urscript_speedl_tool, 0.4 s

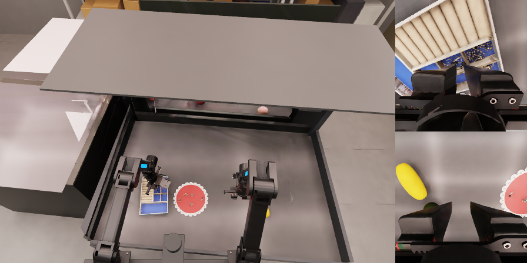R 239 1149 393, 0 100 -2, -100 0 0, 29. L -206 1305 512, 16 99 -6, 34 0 94, 12. Camera 1344, 2 82 57, 100 -2 0

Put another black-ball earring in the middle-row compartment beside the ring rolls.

speedl(in_tool([0.000, 0.000, 0.000, 0.00, 0.00, 0.00]), a=5) # right
rq_move(162) # right
speedl(in_tool([0.001, 0.000, 0.001, 0.00, 0.00, -0.01]), a=5) # left
rq_move(242) # left
